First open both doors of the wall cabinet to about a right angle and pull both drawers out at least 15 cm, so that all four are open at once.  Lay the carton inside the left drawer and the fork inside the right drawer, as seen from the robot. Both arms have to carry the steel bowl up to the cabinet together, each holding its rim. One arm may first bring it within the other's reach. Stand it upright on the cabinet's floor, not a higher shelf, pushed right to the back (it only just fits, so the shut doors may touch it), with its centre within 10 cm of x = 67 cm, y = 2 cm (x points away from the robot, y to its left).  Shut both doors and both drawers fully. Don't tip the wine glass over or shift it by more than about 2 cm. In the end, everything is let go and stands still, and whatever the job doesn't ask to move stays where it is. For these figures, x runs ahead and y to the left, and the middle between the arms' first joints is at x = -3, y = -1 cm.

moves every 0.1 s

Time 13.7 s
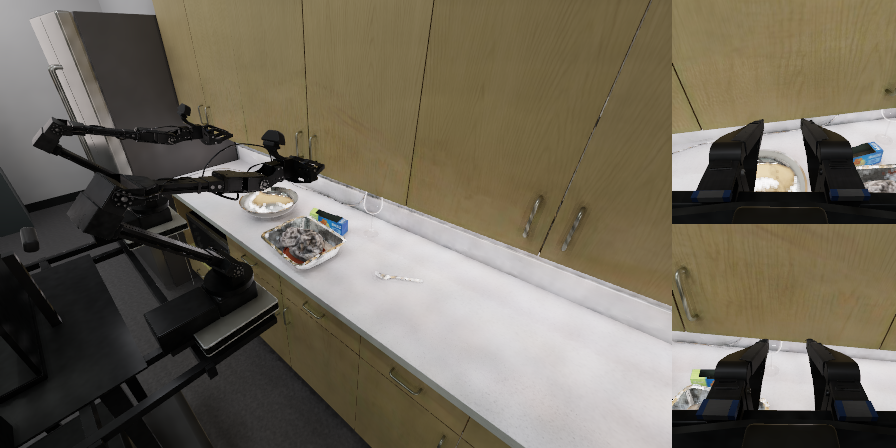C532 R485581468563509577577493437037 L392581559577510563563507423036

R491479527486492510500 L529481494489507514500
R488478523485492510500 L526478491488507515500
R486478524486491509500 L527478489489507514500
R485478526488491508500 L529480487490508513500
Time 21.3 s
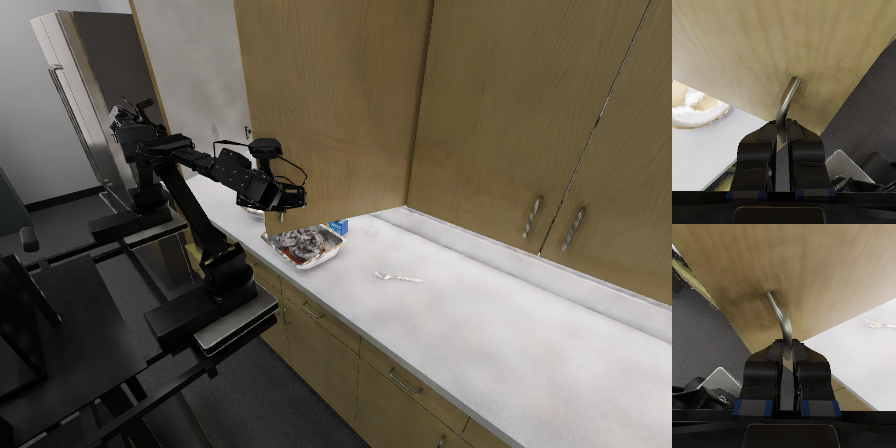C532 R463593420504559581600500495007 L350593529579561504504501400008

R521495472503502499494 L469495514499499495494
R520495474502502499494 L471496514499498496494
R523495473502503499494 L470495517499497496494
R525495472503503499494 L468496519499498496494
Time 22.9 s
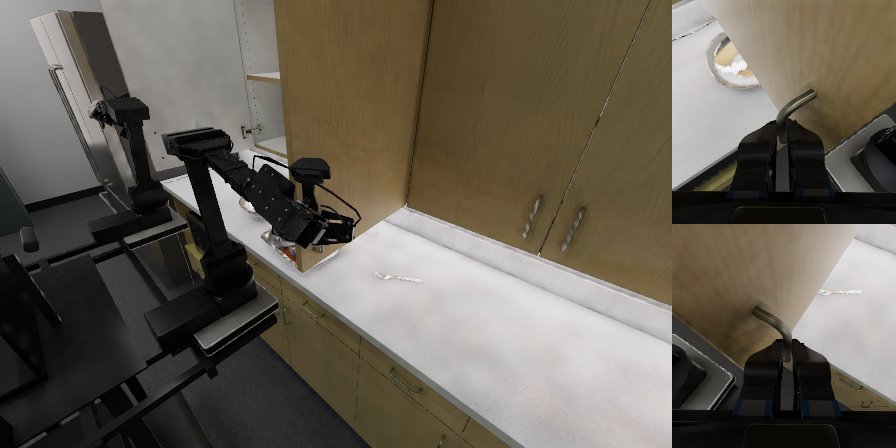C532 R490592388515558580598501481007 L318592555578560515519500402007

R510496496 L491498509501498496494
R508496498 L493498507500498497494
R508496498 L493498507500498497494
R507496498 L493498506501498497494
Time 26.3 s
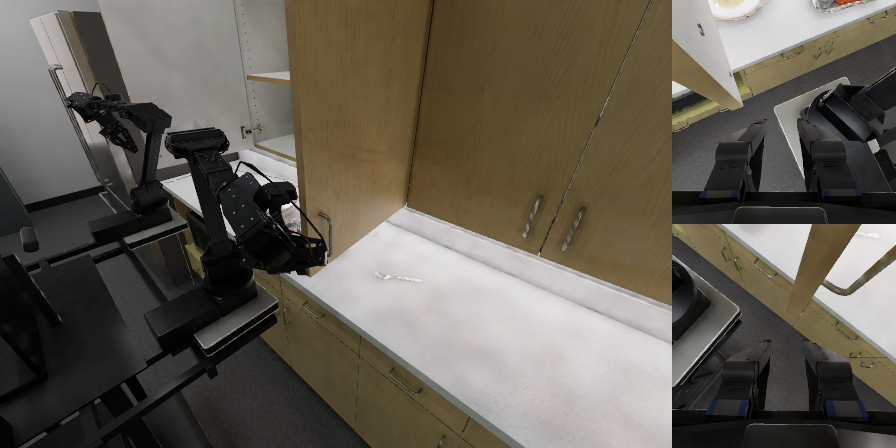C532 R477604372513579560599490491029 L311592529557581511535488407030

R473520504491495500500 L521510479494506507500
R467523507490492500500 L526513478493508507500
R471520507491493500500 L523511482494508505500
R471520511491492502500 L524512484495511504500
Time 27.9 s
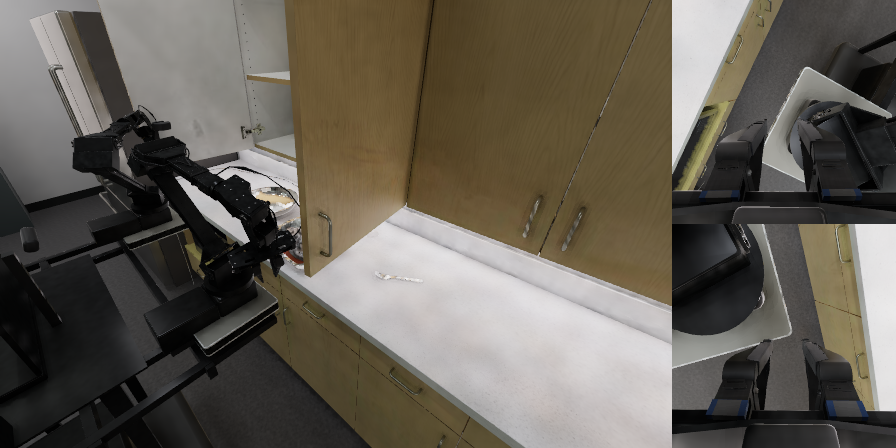C532 R455631396493596526583491555029 L341613517537591479467492406030

R505524526499483498500 L518525509503517499500
R506523524499485499500 L517526510503516500500
R506523522499485500500 L516527509502516500500
R506524521499486500477 L515527508502515501477
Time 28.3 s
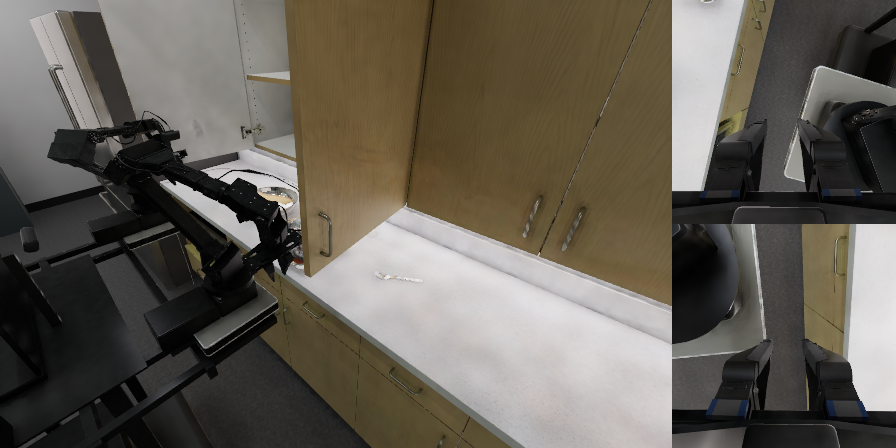C532 R459637404493597523571489570024 L347622520534591477450496413024

R506524520499487501477 L515527508503515501477
R506524519498488501488 L514528507503516502488
R505524518498488501500 L514529506503516502500
R504525518498488500500 L514530504503516502500
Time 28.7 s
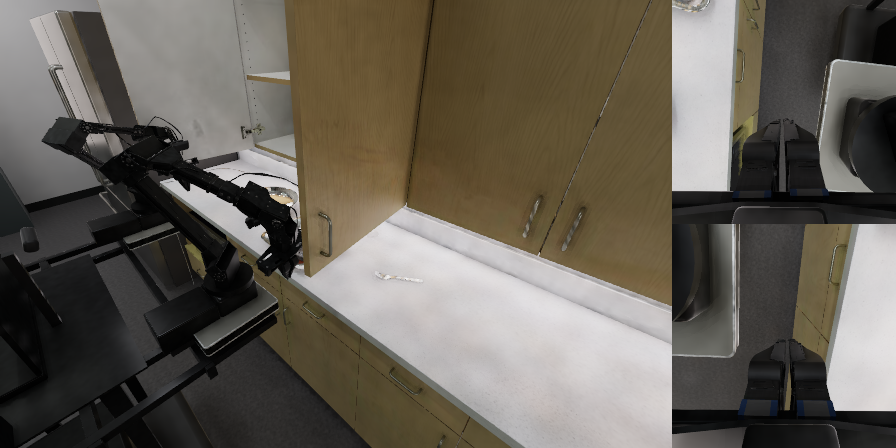C532 R464643411492598520559488580003 L353631523529593476436500423002

R503525517498488500500 L514529504504515502500
R503526516497488500500 L514529503504515502500
R502526516497488499500 L514530503504515502500
R502526515497488498500 L514530502505515502500
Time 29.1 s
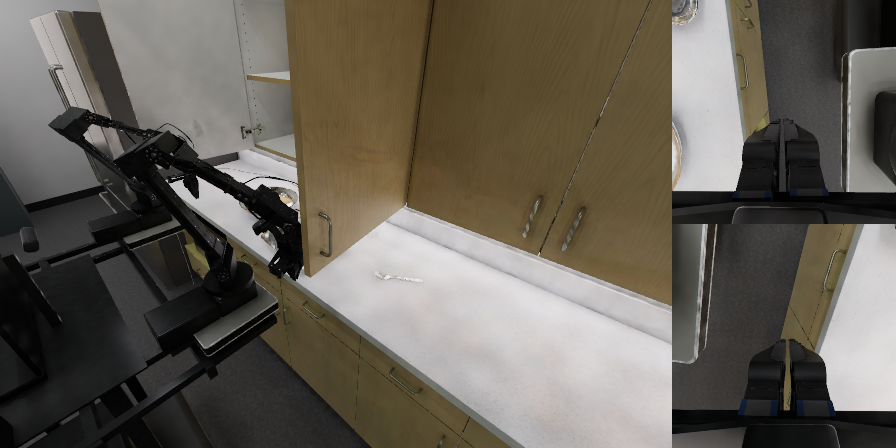C532 R467651417492598517547488588003 L358640524524594476424503435002

R501526514497489498500 L514529501505515502500
R500527513497489498500 L514529501506515501500
R500527513497488498500 L514529500506515501500
R499527513497488497500 L513530499506514501500
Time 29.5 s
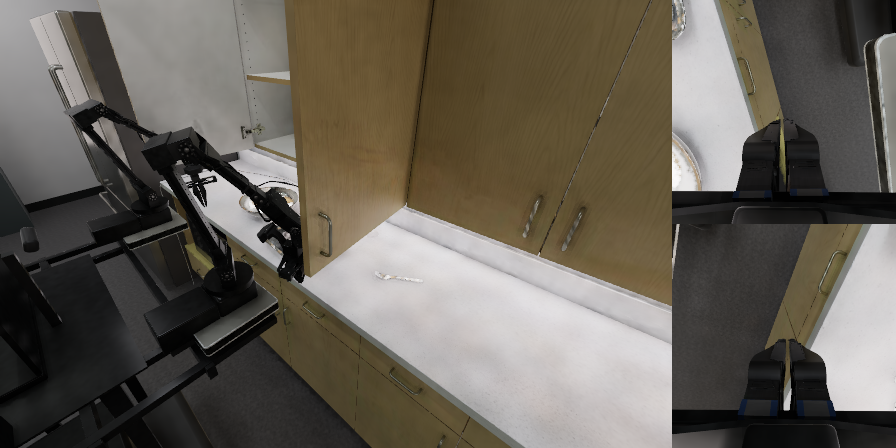C532 R470658422494599514536489593003 L364650525519596479414506449002

R500526513497488496500 L514529499506514501500
R499526512497488495500 L514529498506514501500
R499526511497487495500 L514529498507514501500
R498526511498487495500 L514528498507514501500
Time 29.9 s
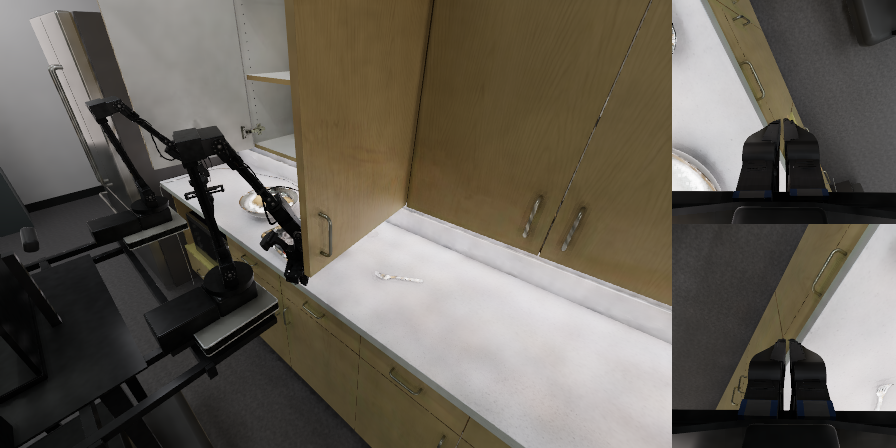C532 R473666428500599511523489597003 L369660525516597484407509464002

R498525511498488495500 L514528498508514500500
R496526510498488495500 L514528499508513500500
R496526510498488494500 L513528499509513500500
R496525511499488493500 L513528498509514500500
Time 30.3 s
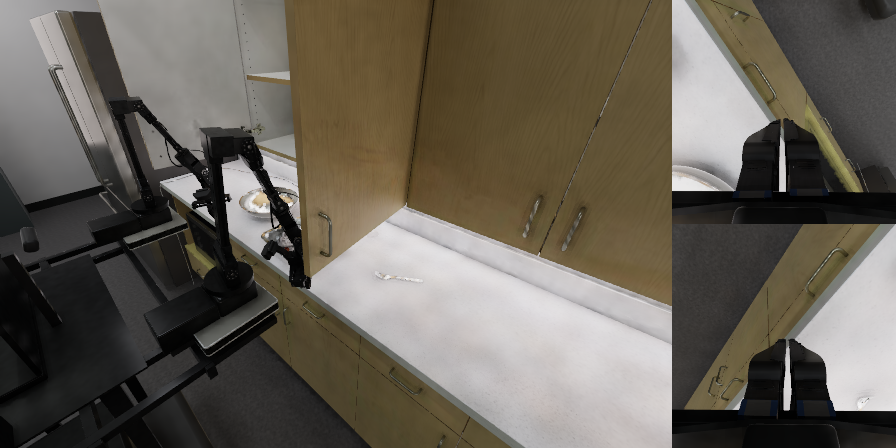C532 R475675433507599510509489599003 L375670525515598491403513479002

R496525511499488493500 L514528498510514499500
R494525510499488493500 L514528499510514499500
R493525509499488493500 L514528499511515499500
R493525509500487493500 L515528499511515499500
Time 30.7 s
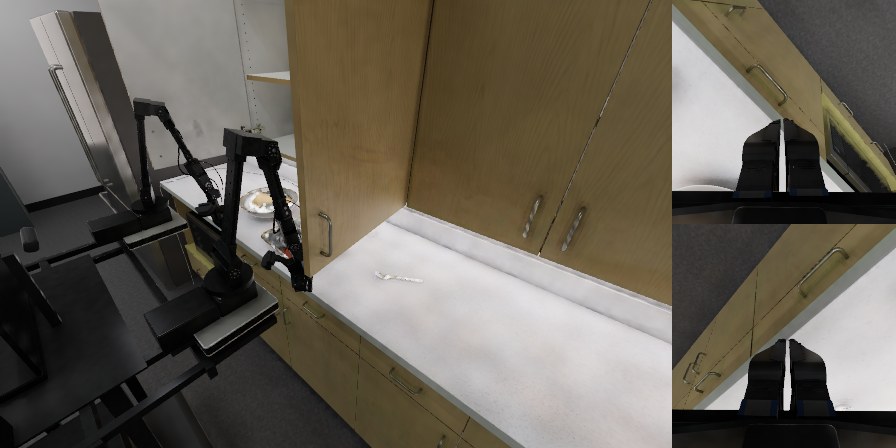C532 R476683438515598511496490599003 L379680525515599500401515496002

R491525509500486493500 L516528499512515499500
R490525509500485493500 L515529498513516498500
R488526509500484492500 L514529499513516498500
R487526509500484492500 L513530497514518499500
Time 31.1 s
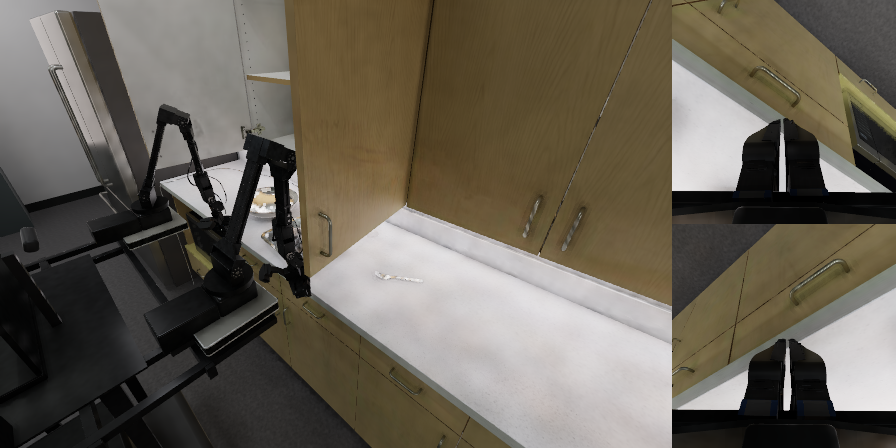C532 R474692442522597514479491597003 L383691525517598512402516515002

R486526509500483492500 L512531497515519499500
R485526509501482491500 L511530496515519499500
R484525509502482491500 L511527497515519498500
R483523510502481491500 L509524496515519498500
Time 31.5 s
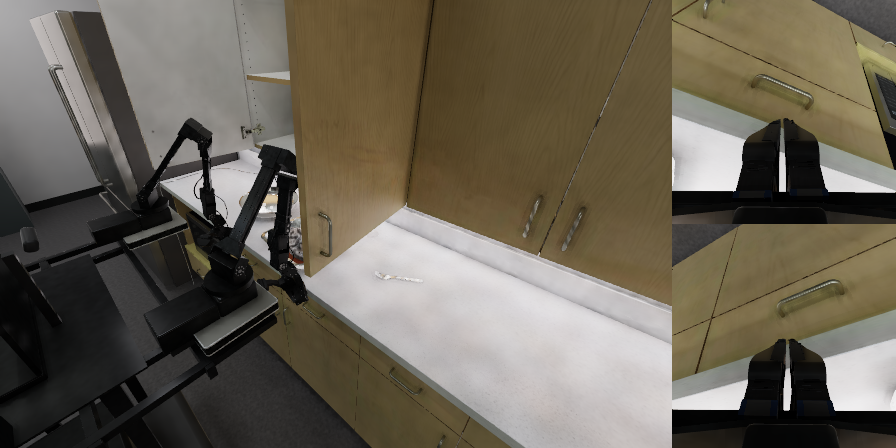C532 R471702446529594520460494591003 L386702524522594525408512537002

R483522511502480491500 L508523496515520499500
R484521511502480490500 L509521496515520499500
R485519511502482491500 L509518497513517499500
R488513507501486494500 L507513498509513499500
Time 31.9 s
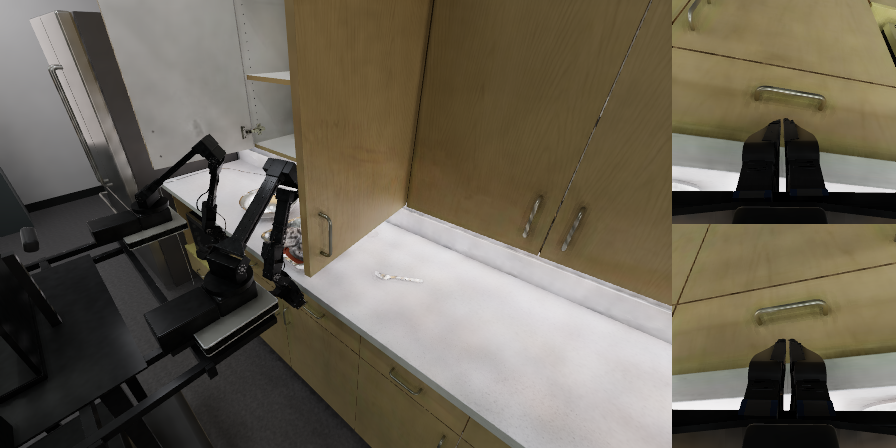C532 R468710451535589528441498581003 L388711524529589535418505556002

R492510505501490496500 L507510498507510499500
R495509504500492497500 L506509499505508500500
R496508504500493498500 L507507499504507500500
R495507502500494498500 L507506499503507499500
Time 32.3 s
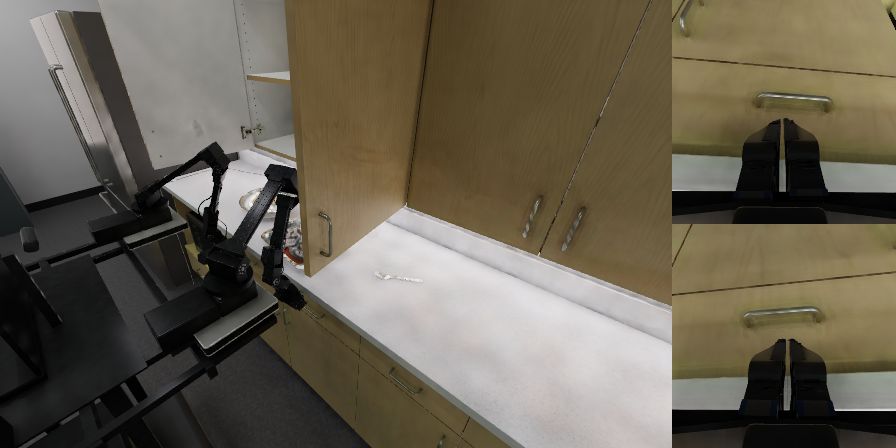C532 R468714454537587532435500576003 L390715525531587538422501562002

R495505502500495498500 L505505499503506499500
R494502501500495499500 L504502498502505499500
R495502502500496500500 L505502499502504500500
R497503501499497500500 L506503500501504500500
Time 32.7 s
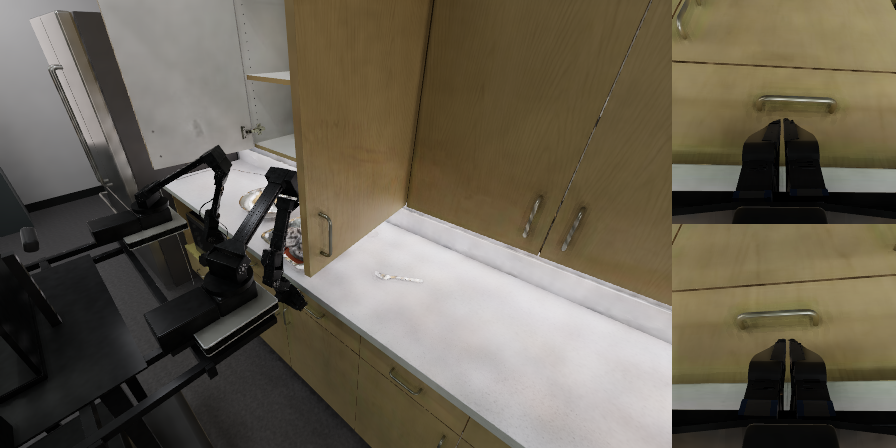C532 R468716456538586533433500575003 L391717525533586539424500565002

R498503500499497500500 L505503500501503500500
R497501498499497500500 L504501500
R496499496 L502499499
R496499496 L501498499
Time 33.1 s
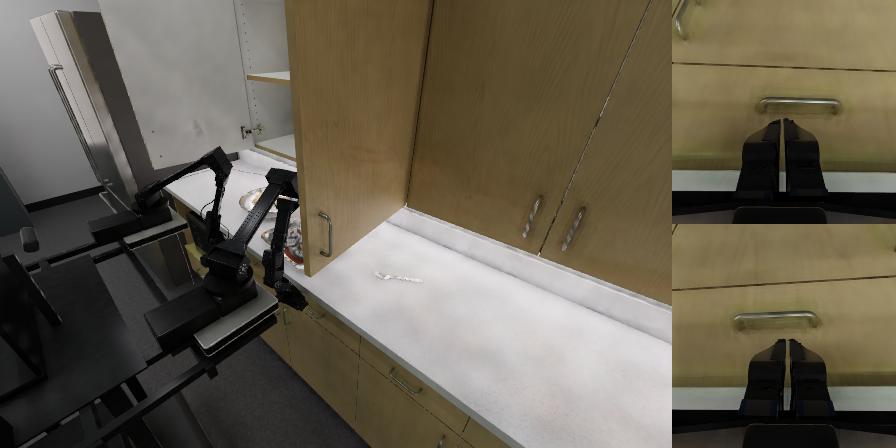C532 R468717456538586534433501574003 L392718525533586539424499565002

R496498496 L501497498
R496498496 L501497498
R496497496 L501497498
R497498496 L502498498
R497498495 L501498498
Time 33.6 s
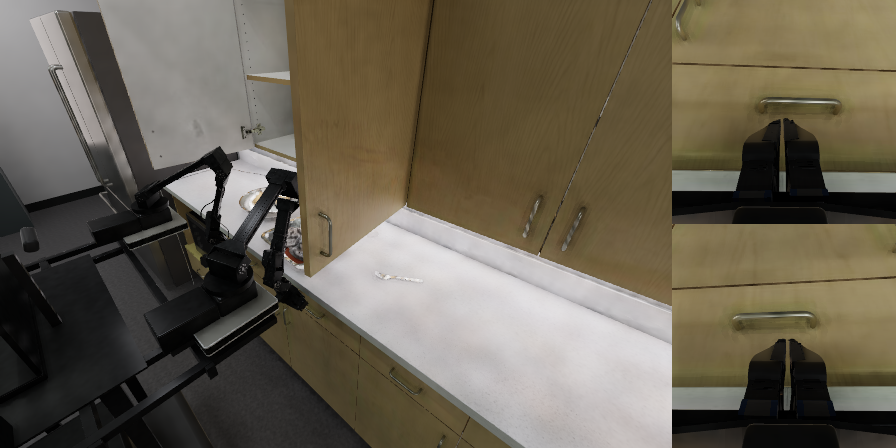C532 R468717456537586534431500573003 L392718525534586539425499566002

R498498497 L501498499
R499499499 L500498499
hold
hold
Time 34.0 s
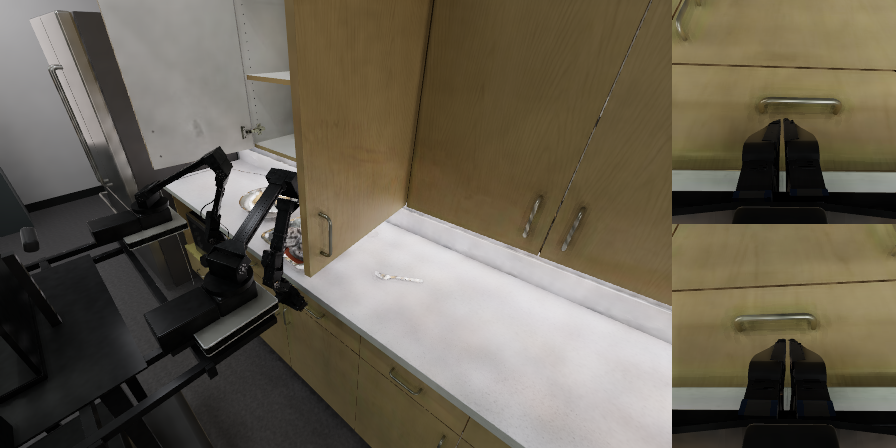C532 R467717456537587534431501573003 L392718525534586539425499566002

hold
hold
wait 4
R501502502 L502503502
R503506504 L504506504
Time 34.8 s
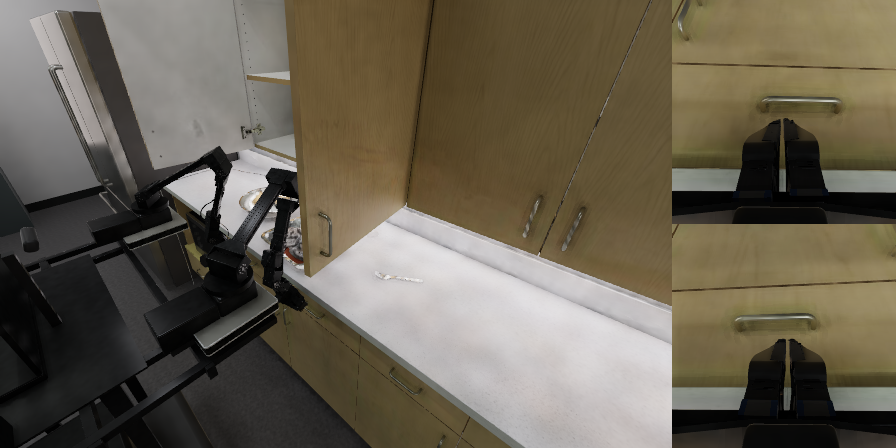C532 R467717456537587534431501573003 L393717525534586539426500567002

R507514510 L508514511
R510522514500499501500 L510522516
R513527515 L509528519
R513530513 L509530518
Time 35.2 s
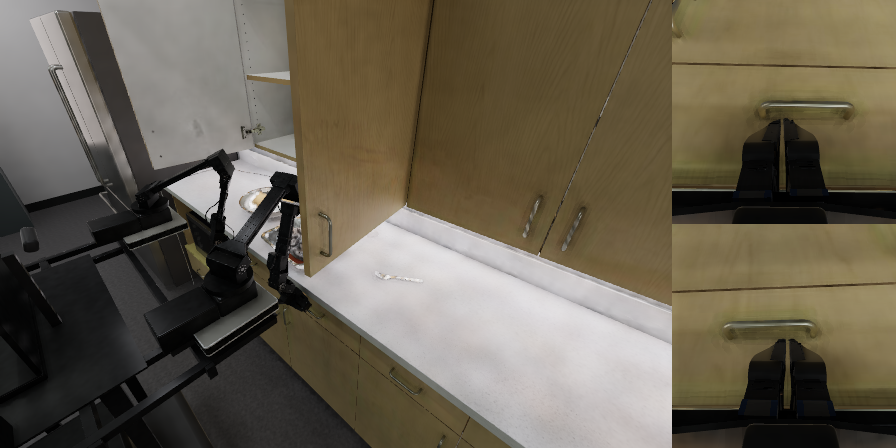C532 R471723460536587534430500572003 L397723529535585539426500567002

R510524510 L505525513
R506518508 L504518510
R502511502499500500500 L500512503499499501500
R499507498498501500500 L496508500498498502500
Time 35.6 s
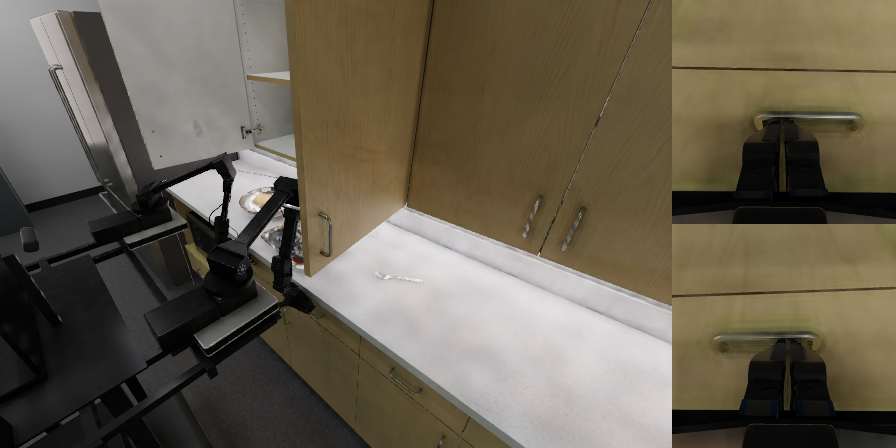C532 R473728462535587534430500572003 L399727531535585539426500567002

R493506491495501502500 L490509494496497505500
R489506485493503503500 L485509489495497508500
R483507478490503504500 L480509482493497510500
R478507472489503505500 L473510475492497513500
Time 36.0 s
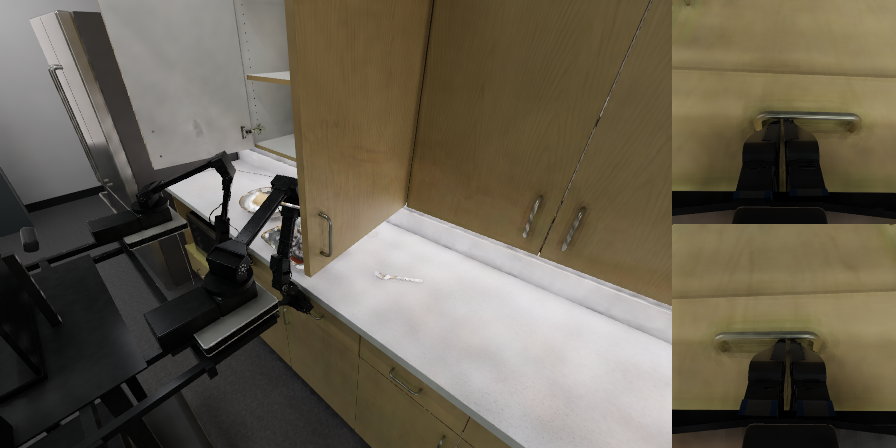C532 R471728460535589529432503573003 L397727530529588537423498564002

R473508467488503506500 L470510471492498513500
R471508465487503506500 L467510468492498514500
R471507465487503505500 L467510467493498513500
R470508464488503505500 L466509467494497512500
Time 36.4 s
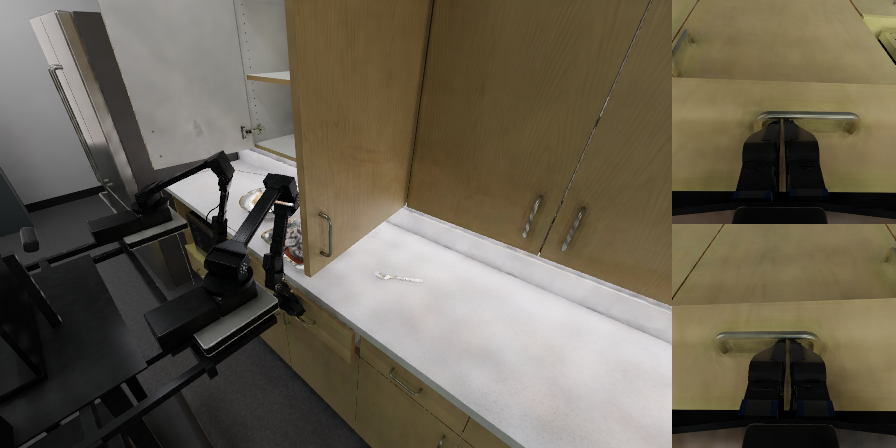C532 R463728452532593518435508576003 L389728522517593532421493561002

R474507467490502504500 L469509471495498510500
R477507470491501503500 L472509475496499509500
R483499478493503504500 L479501483497498507500
R489490484496505504500 L485494489497498504500
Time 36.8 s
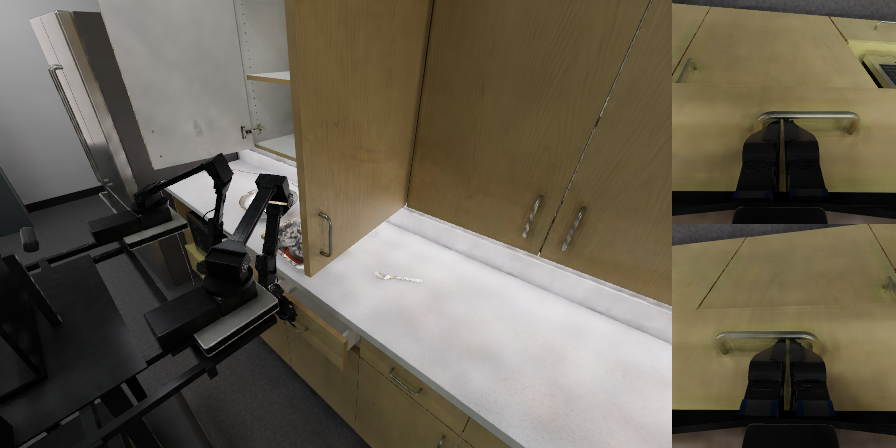C532 R457728445529595510437511577003 L383728515510595529421490560002

R493475488498508505500 L488479494496497501500
R497462494501510506500 L493465497496496498500
R498455497503512506500 L497458499496495496500
R499453495504513506500 L496456499496494496500
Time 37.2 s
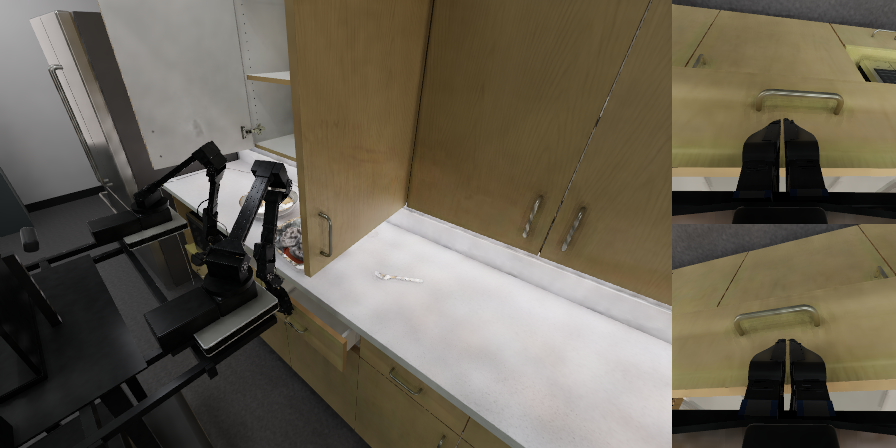C532 R455715444524597509446505584003 L381716513512596525419494558002

R499458499505511505500 L497461501496494496500
R499465502505509504500 L499466501497495495500
R500474512506507503500 L504473506497493494500
R501479519508506502500 L511477509497492493500
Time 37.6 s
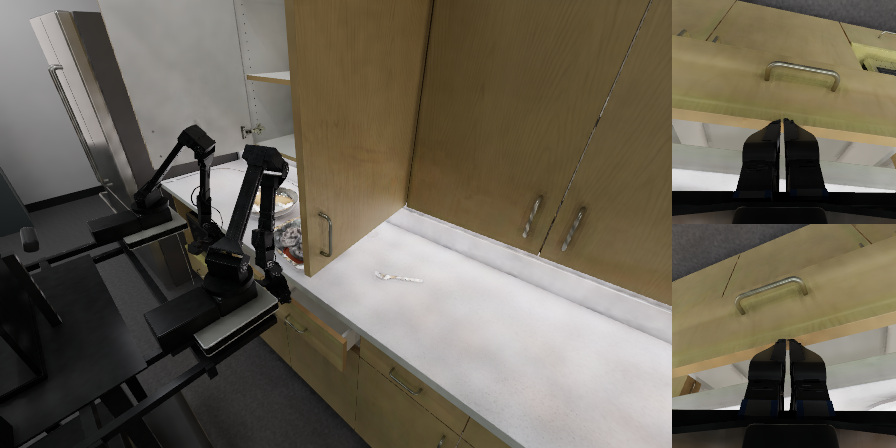C532 R455703447521597515455496589003 L383704513518596522416503554002

R499488524507502501500 L517486511498492493500
R498496526506499500500 L520493511500493494500
R496501531506496500500 L524500511500495494500
R495502537507495499500 L531502512500495493500
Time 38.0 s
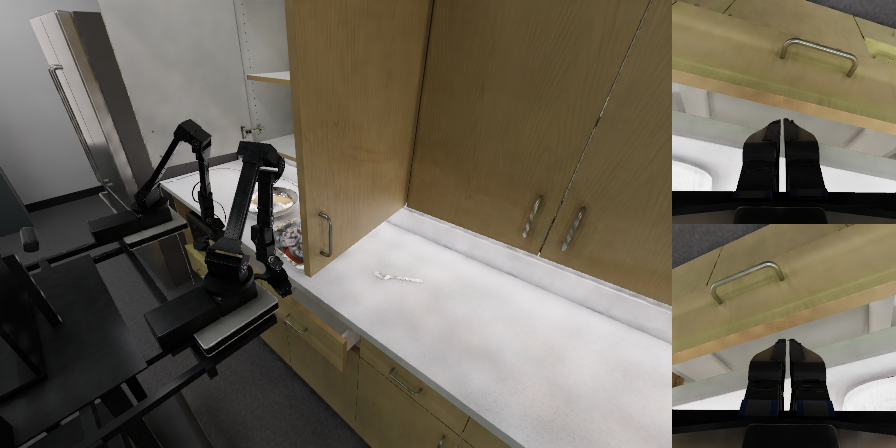C532 R455701454521595521453491588003 L389701516523595523413510549002

R498508532505497499500 L526509512500495495500
R500514525503498500500 L518517510500496498500
R503525516500500500500 L510527508500496501500
R504532512499502501500 L506532509499496503500
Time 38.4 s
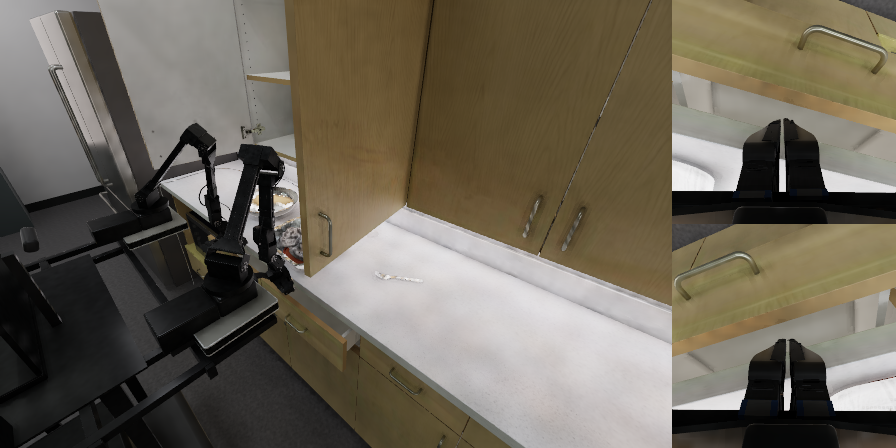C532 R456706462521595524451489586003 L395706518525594523412511546002

R500527508499501501500 L504526505499497502500
R496518506499501502500 L502518501
R485510503499499503500 L497511490498501502500
R476506501499497504500 L496506482497503502500
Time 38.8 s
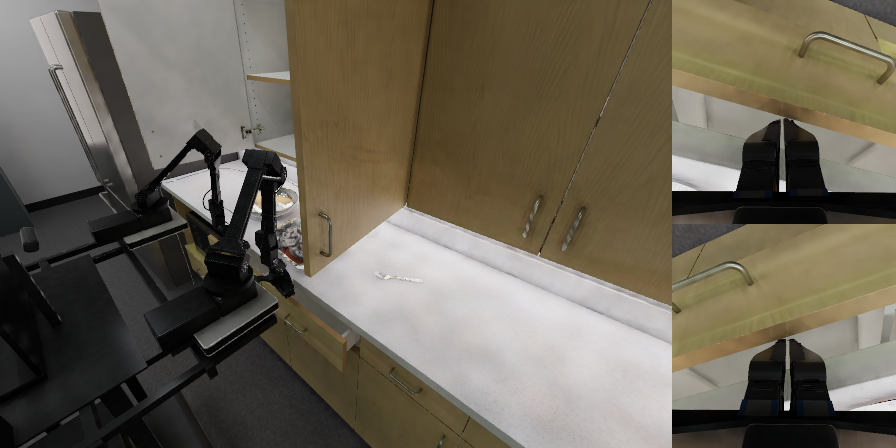C532 R455710463520595524452488587003 L396710518524594523411511545002

R466505496497494506500 L492506473496506503500
R460505490495493507500 L487505467495508504500
R459505484493493507500 L482505464495509506500
R458504480493493506500 L478506463495510507500
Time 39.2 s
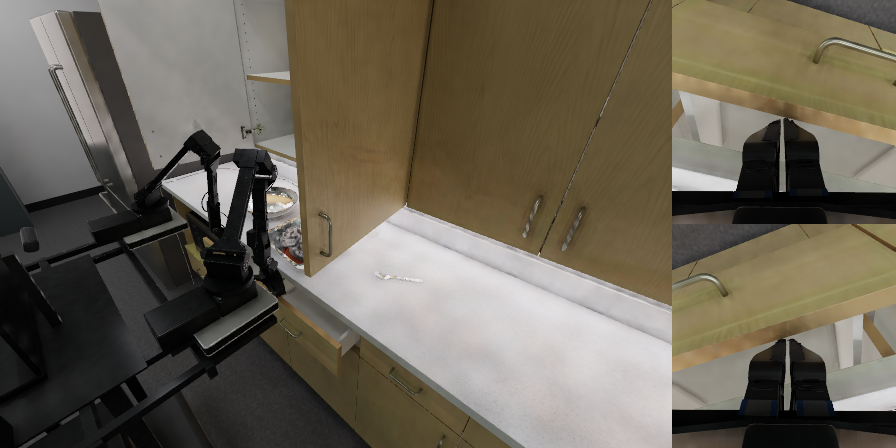C532 R443710463512597523449486585003 L394710509524596517415512551002

R459504478492493506500 L478505464495510506500
R461504477492493506500 L477505466496510506500
R464503475492494505500 L475504467496510507505
R465503474491494505500 L474504467496510507500
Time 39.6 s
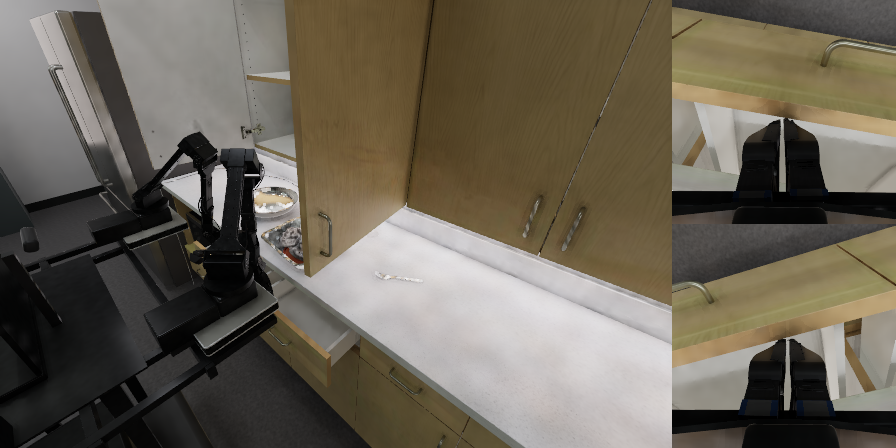C532 R431711458504598517445488583003 L388711498521597510420511560003

R467502472491493504500 L471504467496511508500
R468502469491493503500 L470504468497511508500
R472502471491493502500 L472504472498511507500
R475503472492493502500 L473504475498510507500
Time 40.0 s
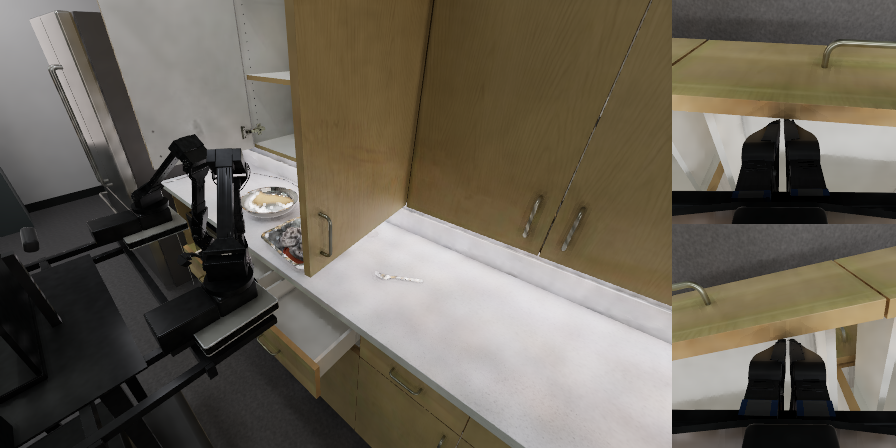C532 R421711450499600509440492580003 L380710488516599505428509569003

R483502478494495501500 L477505483498508506500
R489502483495496501500 L482505489499505505500
R496500490496498500500 L488502497500502503500
R500498495497500499500 L492500503
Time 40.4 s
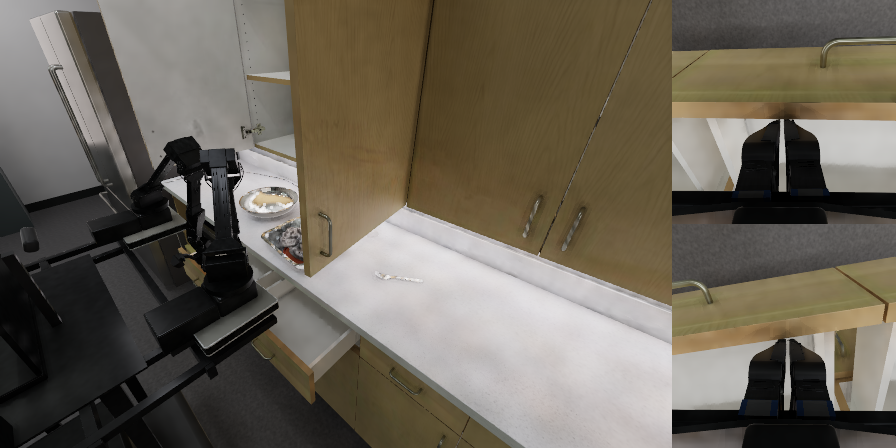C532 R417711447497600505437495578003 L377711484514599502432508573003

R505490501496503499500 L497494508501496501500
R509483507496504499500 L502487511500494499500
R513476513496506499500 L508478515500492497500
R515472515496506499500 L511473519500490495500
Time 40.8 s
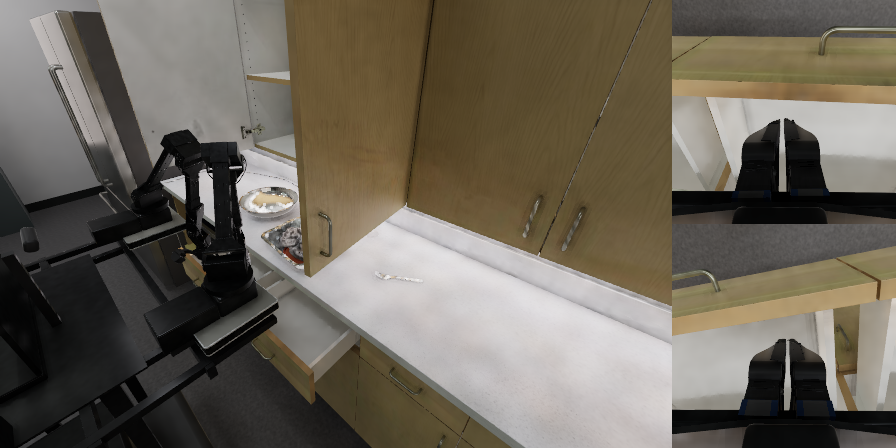C532 R420704449498600500440499580002 L379705487517599503428510569003

R516472515496506499500 L512471521500489494500
R517472516496506499500 L511472522499489494500
R518473518496506499500 L510473523499489494500
R518473521497509500500 L510473523500488494500
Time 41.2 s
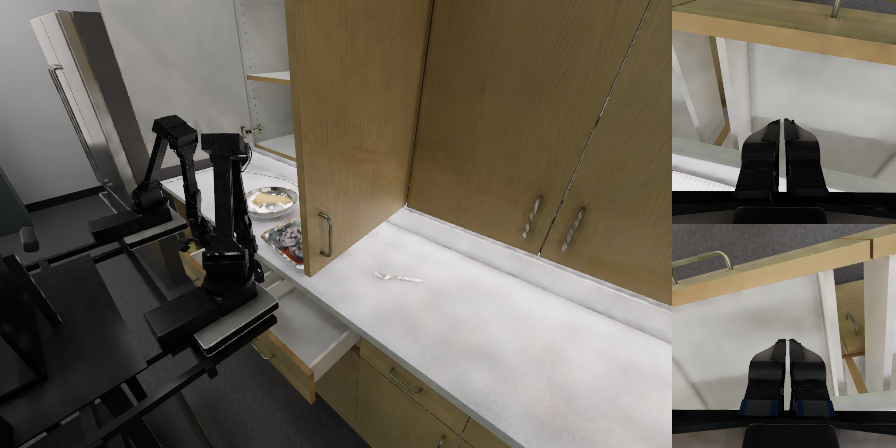C532 R426694452499600494445505584002 L384694494525597504422518560003

R517477520497508500500 L508477521500490495500
R515479520498506500500 L507481518500491495500
R510484517499504500500 L504488514500493496500
R507489513 L503492510500495498500
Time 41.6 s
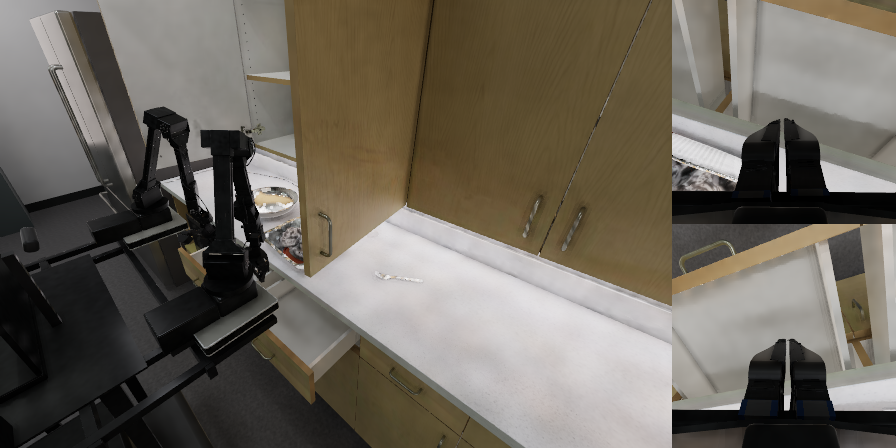C532 R431687455498600490451508587002 L386687499531595506418523553003

R504494511 L502497506500497499500
R502497510 L501500504
R501499509 L499502502
R500500509 L499502503
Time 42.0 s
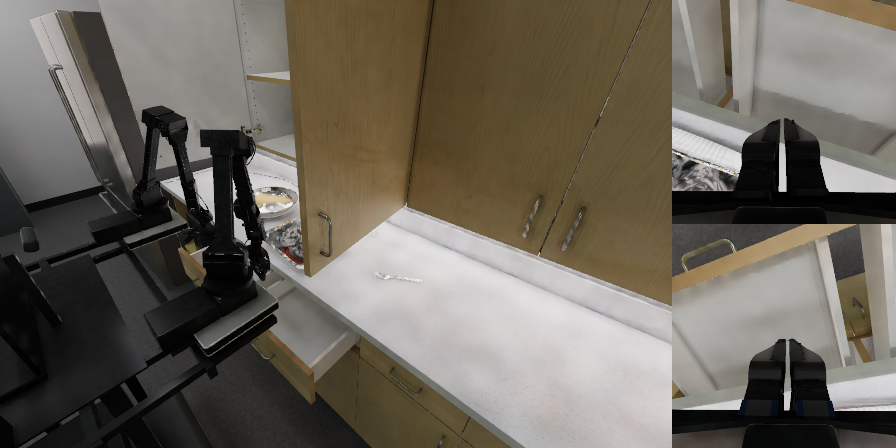C532 R432686456498599490452508587002 L387686499532595507418524553003

R501500509 L500502503
R501500509 L500502503
R501500506 L499502502
R500500503
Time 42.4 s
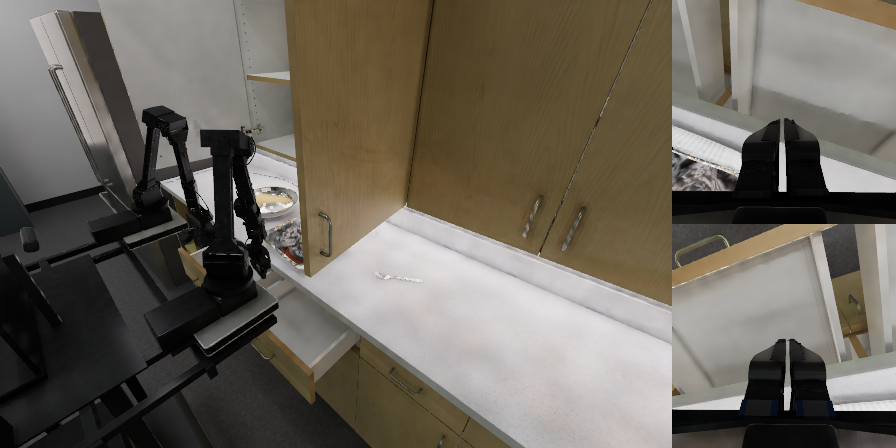C532 R432686458498600491452507587002 L387686500532595507418524552003

hold
hold
hold
hold
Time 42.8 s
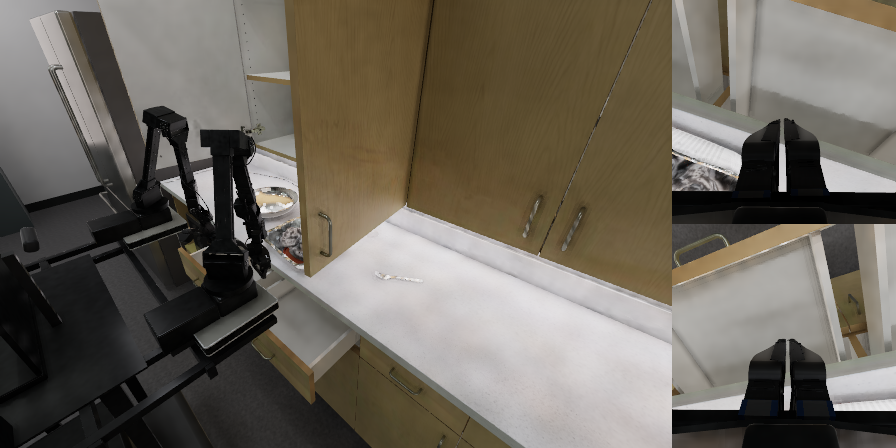C532 R432686458498600492452507587002 L386687500531595507417523551003

hold
hold
R502499504499502501526 L502500502500499500500
R505496511500504501526 L502501503
R509490521502507502515 L503503508500497499500
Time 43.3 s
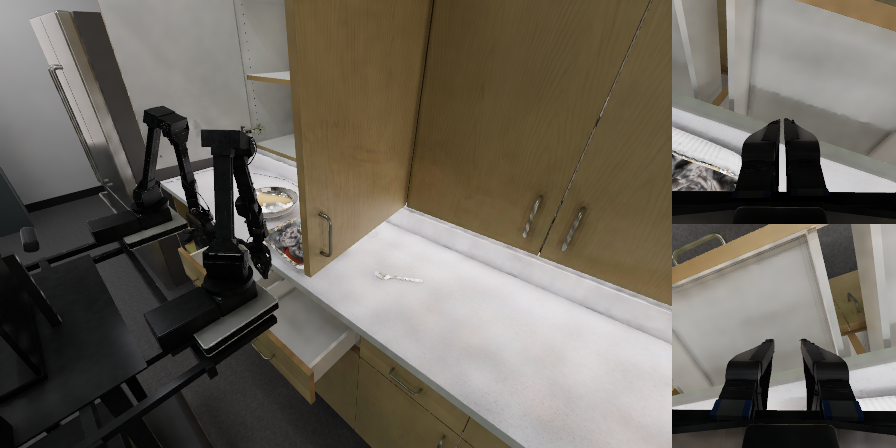C532 R433685460497600491454507589027 L386687501530595507417523550003

R512486530504509503500 L503505510501496499500
R511486529505508503500 L504504510501497499500
R512483531506508503500 L505504510500497499500
R513481534507509504500 L505505513500496498500
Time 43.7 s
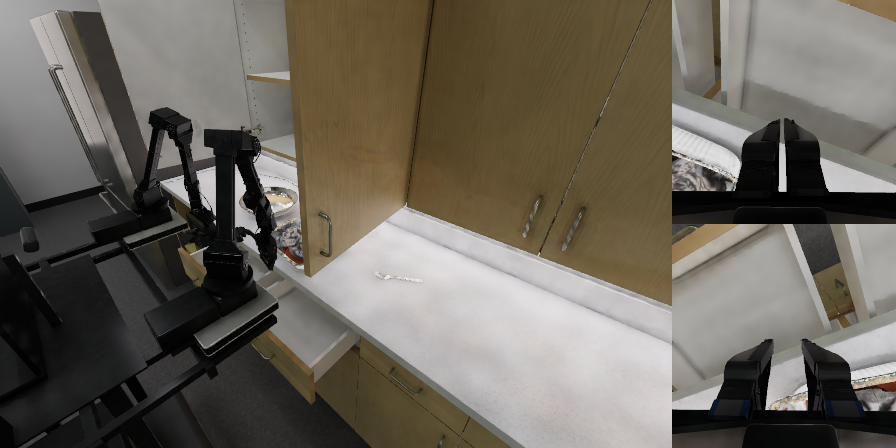C532 R437682469493600496463501593028 L387689505531595509414523546003

R515478539507510504500 L506506515500495498500
R510484528505507503500 L505503510500497498500
R510483528506507503500 L505503510500497498500
R511481533507508504500 L506504512500496498500
